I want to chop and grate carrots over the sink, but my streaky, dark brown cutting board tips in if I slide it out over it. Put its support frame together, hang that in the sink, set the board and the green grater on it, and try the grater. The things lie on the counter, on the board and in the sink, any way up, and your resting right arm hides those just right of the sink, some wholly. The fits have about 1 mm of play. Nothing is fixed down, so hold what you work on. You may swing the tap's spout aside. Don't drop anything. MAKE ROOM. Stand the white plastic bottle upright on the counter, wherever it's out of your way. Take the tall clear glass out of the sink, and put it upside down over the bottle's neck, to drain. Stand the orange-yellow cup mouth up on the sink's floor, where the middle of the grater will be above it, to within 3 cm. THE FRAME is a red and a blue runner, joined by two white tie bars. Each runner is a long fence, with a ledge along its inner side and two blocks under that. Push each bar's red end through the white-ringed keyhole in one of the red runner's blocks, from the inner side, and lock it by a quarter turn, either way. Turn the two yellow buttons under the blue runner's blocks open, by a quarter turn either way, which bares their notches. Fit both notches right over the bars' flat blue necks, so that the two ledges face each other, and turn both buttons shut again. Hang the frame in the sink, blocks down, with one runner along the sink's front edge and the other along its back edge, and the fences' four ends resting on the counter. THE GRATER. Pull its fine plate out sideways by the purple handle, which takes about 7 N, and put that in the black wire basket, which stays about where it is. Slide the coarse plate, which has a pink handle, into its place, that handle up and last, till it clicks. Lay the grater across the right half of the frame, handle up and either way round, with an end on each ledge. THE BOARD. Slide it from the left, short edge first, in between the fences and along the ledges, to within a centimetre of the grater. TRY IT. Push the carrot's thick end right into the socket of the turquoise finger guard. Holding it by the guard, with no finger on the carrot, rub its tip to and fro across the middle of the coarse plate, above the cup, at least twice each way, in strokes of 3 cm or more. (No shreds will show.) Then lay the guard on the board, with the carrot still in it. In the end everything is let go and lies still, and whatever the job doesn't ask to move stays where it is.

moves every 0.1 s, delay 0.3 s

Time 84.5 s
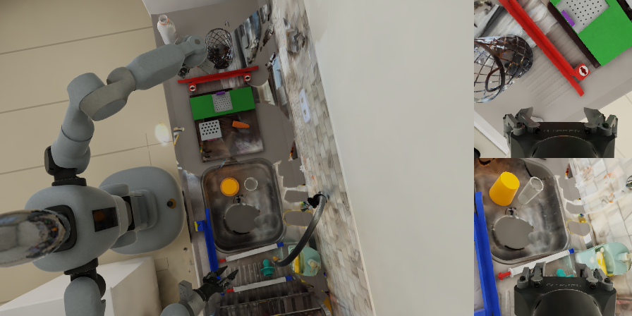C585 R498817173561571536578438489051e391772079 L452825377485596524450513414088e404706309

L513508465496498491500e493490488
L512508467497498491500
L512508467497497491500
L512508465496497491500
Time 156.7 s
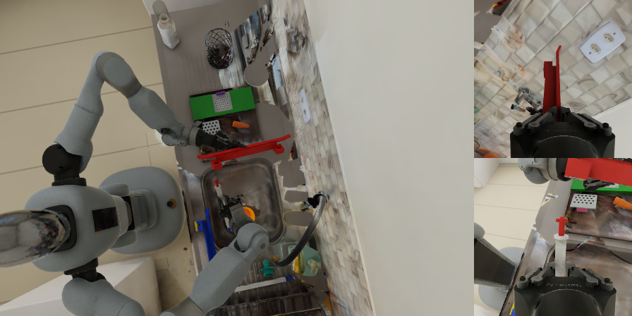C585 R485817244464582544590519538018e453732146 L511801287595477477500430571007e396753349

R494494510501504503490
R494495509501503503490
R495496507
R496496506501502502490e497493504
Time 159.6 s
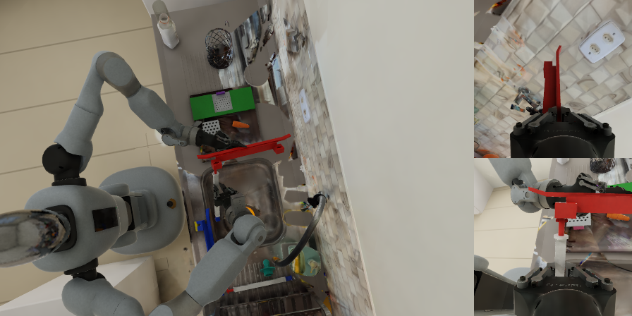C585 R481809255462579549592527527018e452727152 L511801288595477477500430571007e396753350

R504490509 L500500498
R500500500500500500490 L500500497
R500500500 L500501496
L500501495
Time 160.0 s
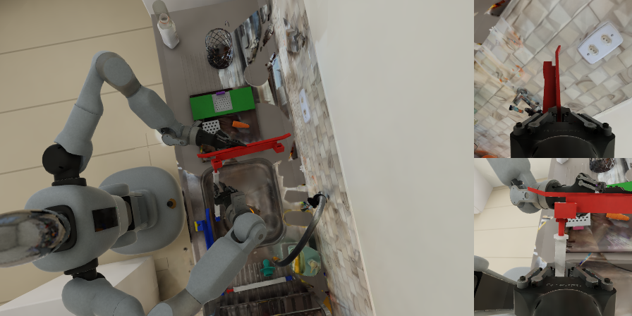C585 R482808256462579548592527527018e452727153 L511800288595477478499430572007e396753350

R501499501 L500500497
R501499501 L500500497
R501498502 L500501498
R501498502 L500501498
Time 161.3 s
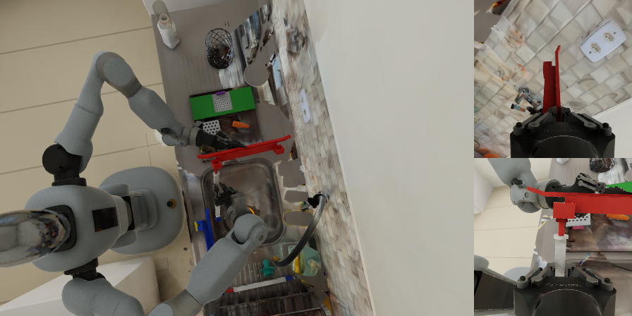C585 R482808255463579549592527527018e452727153 L511801287594477477501430571007e396753349

R501505496 L500499502
R501504497 L500499502
R501503497
R501503497
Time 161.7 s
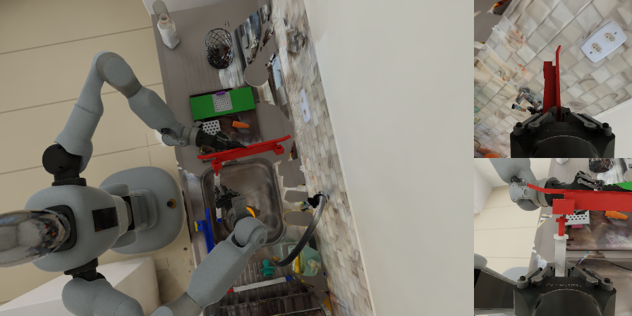C585 R483809253463579549592526528018e452728151 L511801287594477477501430571007e396753349

R501503498
R500503499
hold
hold
hold
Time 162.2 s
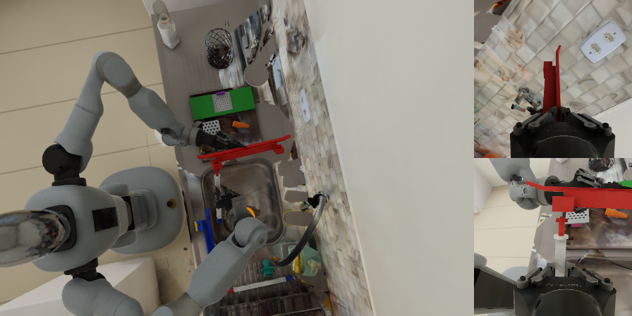C585 R483810252463579549593526528018e452728151 L511801287595477477501430571007e396753349

hold
R500498501
R500495503500500501490
R500495503
R502494505
R503493506
R502492507
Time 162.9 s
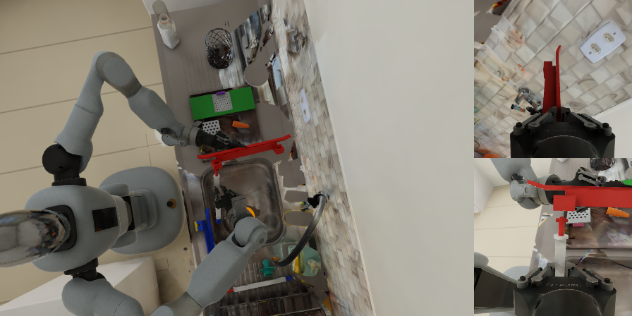C585 R482810252462579548592527528018e452728151 L511801287595477477500430571007e396753350

R502492507
R502491507
R503491506
R503491507
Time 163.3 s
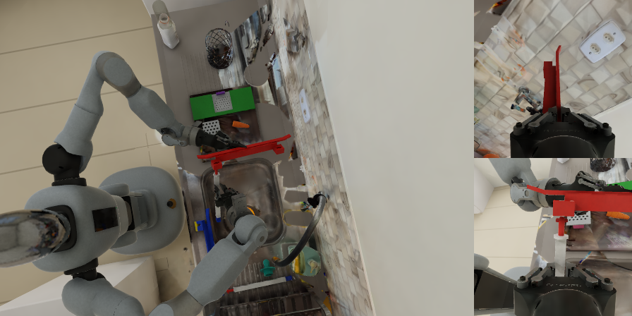C585 R482809254462579548592528528018e452728153 L511801287595477477500430571007e396753350

R502490508 L500501498
R501489509 L500501498
R501489509e498494510 L500501498
R501490509
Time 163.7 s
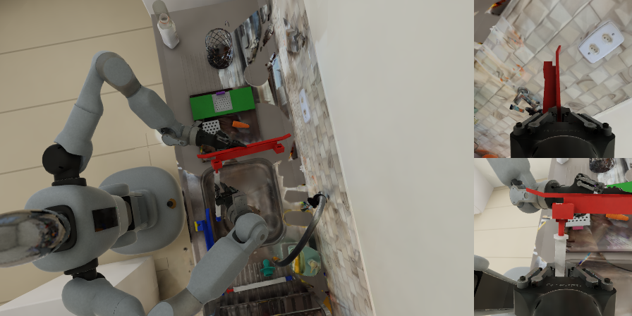C585 R483808255462579548592528527018e452727154 L511800288595477478500430572007e396753350

R502492506
R502492506
R501491507
R501491507
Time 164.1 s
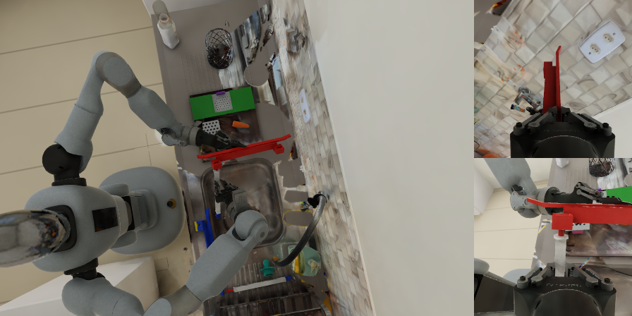C585 R483805258462579548592527528018e452726157 L511801287595477477500430571007e396753350

R501493505
R502495503
R501496502
R501496502
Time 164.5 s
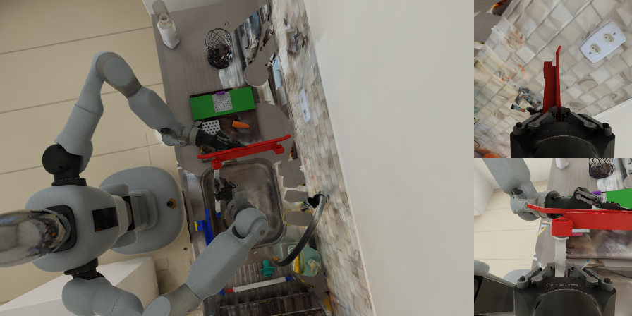C585 R483804260462579548592527528018e452725158 L511801287595477477500430571007e396753350

R501496502
R501496502
R501497502
R501498501
R501498501
R501498501
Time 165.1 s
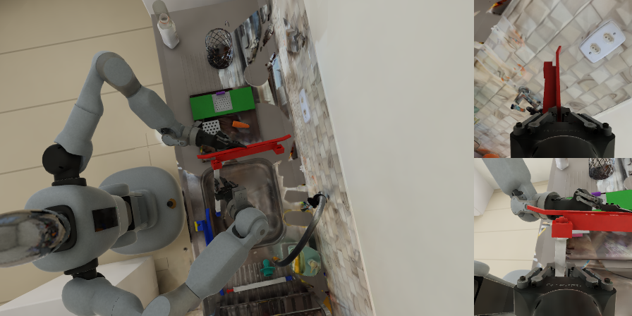C585 R483803260462579549592527528018e451725158 L511801287595477477500430571007e396753350

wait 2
R501499500500503497490 L498502501500499502494
R501499500500506494490 L497503502500498504494
R498499499500509491490 L492506503500495506494
R497501499500511488490 L489509505500493508494
R495501498500511487490 L487510503499492510494
R495500497500511487490e474473484 L486509503499492510494
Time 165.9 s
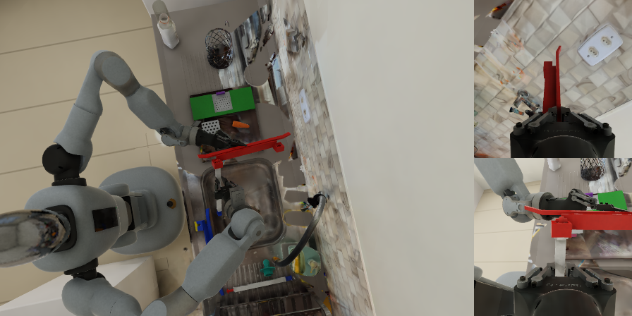C585 R484802261470581551595522521018e449722155 L511801289596480480500430571007e395752350

R494501497499511487490e471470491 L485508501499493510494
R495502497498511486490 L485508501500493510494
R495503497499512487490 L485508501500492510494
R494502497500512487490e473476501 L485506501499492509494
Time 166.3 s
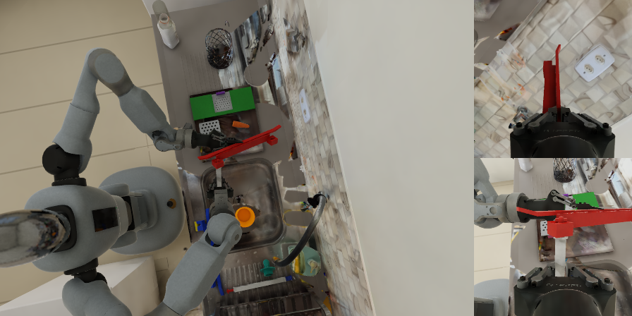C585 R485802261495584554600504503018e441714147 L507804293599493493500430571007e391749351

R494501498499511487490e471473509 L485505501499493509494
R496502497498509488490 L486505500500494508494
R496503498499506492490 L489504499500495505494
R496503499500505493490 L491503499500496505494e499503502
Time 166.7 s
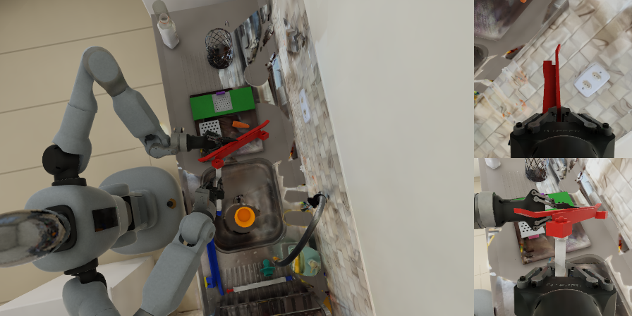C585 R485801260524582552597483482018e431705146 L502808295599508507501430572007e389747351

R497502499500505493490e487489511 L493503499500497505494e497503502
R497502499499504494490e487489512 L492503499499497504494
R498502499499504494490 L492503499500497504494
R498503499499503496490 L494503499500498503494
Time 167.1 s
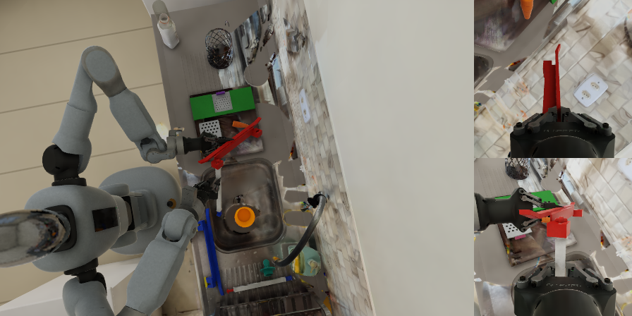C585 R484801260536579549593474474018e426700149 L499809296598514513500430571007e389746351

R498502499499504495490 L495502499500498503494
R499501500500506493490 L494501499500497504494
R498501499500503495490e503502501 L495501498500498503494
R497502499e506504496 L498500498e498504502
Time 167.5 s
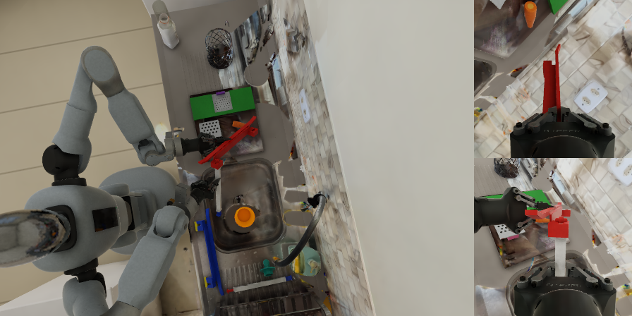C585 R484802260545577546589467468018e423697153 L496810297597519518501430572007e389746351

R498502500 L499501498e498505502
R498502500 L499501498
R498502500
R498502500
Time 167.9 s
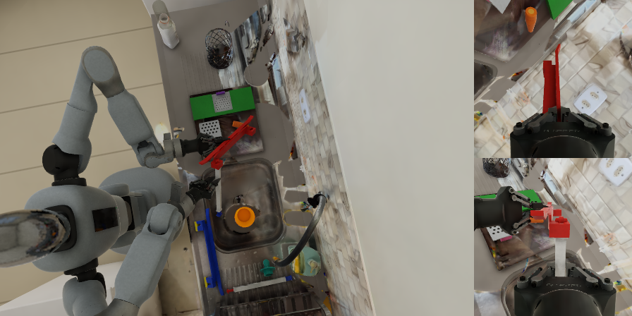C585 R484801259550575543586463464018e423697154 L495810297595522520501430571007e389746351

R498502500
R498501500
hold
hold
